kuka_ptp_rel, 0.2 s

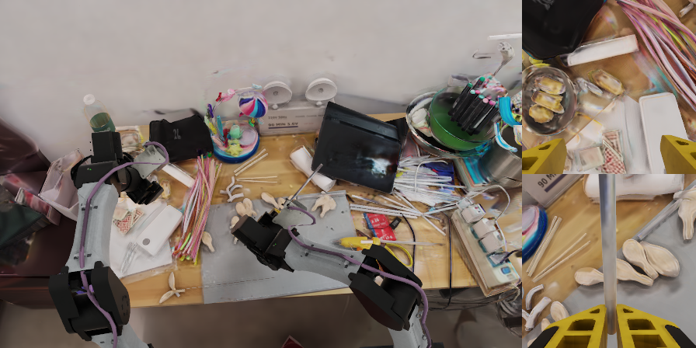R joints 53 118 79 -24 50 83, 375 -25 91, 79 -23 -58, -50 -78 -37, 5. L joints 6 106 97 -54 14 52, 452 317 190, 46 -19 -87, -70 -68 -22, 64. Camera -49 50 1061, 50 -3 -87, -6 -100 0

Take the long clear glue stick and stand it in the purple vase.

R: PTP_REL {A1 1.75, A2 -0.22, A3 -2.66, A4 6.37, A5 2.21, A6 -5.69}
R: GRIP(0.0)
L: PTP_REL {A1 -2.87, A2 -3.76, A3 -1.86, A4 -0.69, A5 -1.04, A6 -5.34}
L: GRIP(65.3)
